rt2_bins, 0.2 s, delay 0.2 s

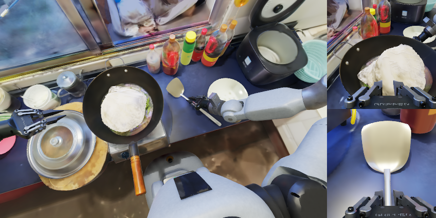R 445 -186 13, 59 39 -70, 55 -84 0, 18. L 401 346 375, 28 -77 -58, -94 -34 0, 19. Camera 175 46 886, 28 -8 -96, -27 -96 0

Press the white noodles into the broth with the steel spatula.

0 126 128 141 128 128 121 131 128 128 128 128 128 128 204
